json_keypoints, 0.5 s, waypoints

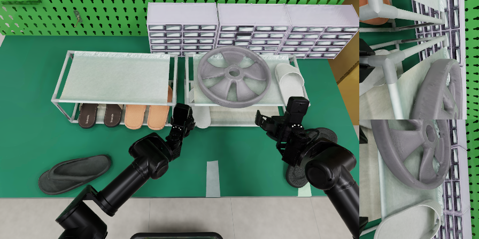R 576 -331 227, 85 0 -52, -2 -100 -3, 96. L 627 -32 140, 89 -24 -38, -26 -97 0, 12. Camera 153 1 969, 46 0 -89, 2 -100 1
{"right": {"points": [473.2, -330.6, 289.2, 576.8, -273.1, 228.3, 574.2, -389.0, 224.8]}, "left": {"points": [519.8, -2.8, 185.8, 622.9, -47.2, 140.4, 631.3, -16.4, 140.4]}}

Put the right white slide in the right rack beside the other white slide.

{"right": {"points": [483.6, -438.6, 325.0, 592.4, -381.5, 273.4, 594.2, -497.0, 279.3]}, "left": {"points": [519.1, -3.5, 184.1, 623.9, -42.4, 139.4, 629.2, -23.1, 139.4]}}
